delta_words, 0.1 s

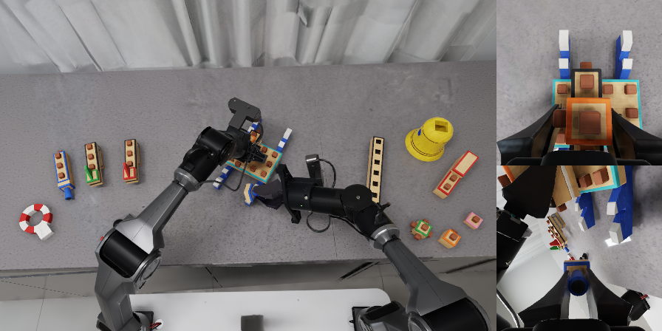R 12 761 285, -85 45 26, 28 82 -51, 16. L -21 806 431, 26 86 44, 87 -1 -50, 42. Camera 888, -2 91 42, 100 2 0

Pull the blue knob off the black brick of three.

R right 0 tipaway 0 close 16 L down 1 tipaway 0 close 42
